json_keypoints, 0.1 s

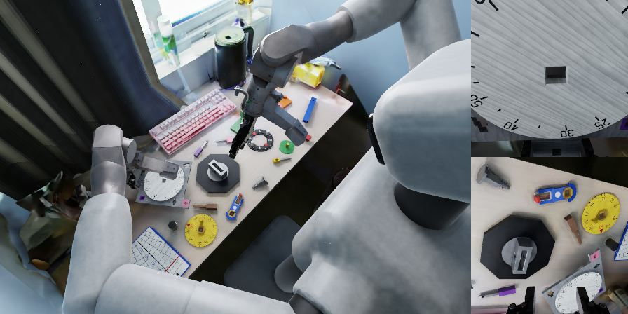R 352 -7 229, 6 33 -94, -27 91 31, 41. L 582 236 57, 20 0 -98, -61 79 -12, 48. Camera 91 256 798, 37 -36 -85, -69 -72 0
{"right": {"points": [345.3, -46.6, 342.4, 360.5, -34.8, 220.0, 343.7, 21.3, 238.8]}, "left": {"points": [558.5, 235.6, 174.9, 561.6, 262.9, 53.3, 602.8, 209.5, 61.3]}}

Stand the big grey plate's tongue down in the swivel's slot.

{"right": {"points": [351.2, -57.0, 353.9, 359.5, -36.3, 231.9, 346.9, 19.7, 256.5]}, "left": {"points": [556.4, 235.7, 189.0, 572.9, 238.9, 69.5, 588.3, 220.0, 73.7]}}
